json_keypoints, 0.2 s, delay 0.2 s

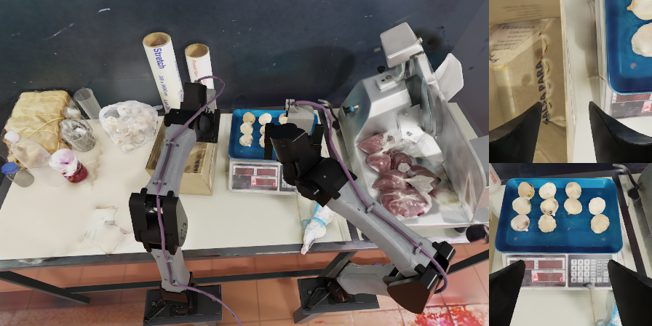R 329 -94 318, 92 -12 -37, -12 -99 1, 87. L 452 143 205, 60 -12 -79, -20 -98 0, 49. Camera -133 50 939, 54 -3 -84, -7 -100 -1
{"right": {"points": [217.9, -79.7, 361.9, 335.2, -40.7, 317.4, 322.1, -146.9, 318.4]}, "left": {"points": [380.0, 157.6, 299.8, 445.5, 109.1, 205.3, 459.5, 176.5, 205.5]}}

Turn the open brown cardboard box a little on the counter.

{"right": {"points": [217.7, -79.4, 362.1, 335.1, -40.5, 317.6, 321.9, -146.7, 318.5]}, "left": {"points": [382.2, 155.9, 244.2, 442.8, 110.1, 145.3, 455.6, 176.7, 145.6]}}
